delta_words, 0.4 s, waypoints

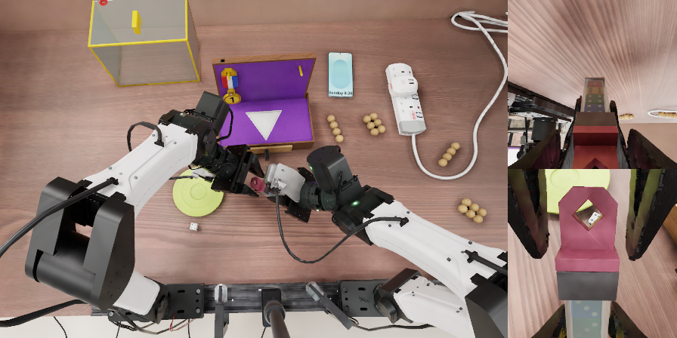R 43 708 165, -67 71 22, 32 1 95, 22. L 3 678 179, 66 71 -24, 32 2 95, 43. Camera 785, -1 95 30, 100 1 0

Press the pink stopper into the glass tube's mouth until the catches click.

R right 2 down 1 tipright 1 close 11 L right 1 up 3 away 2 tipright 1 open 1
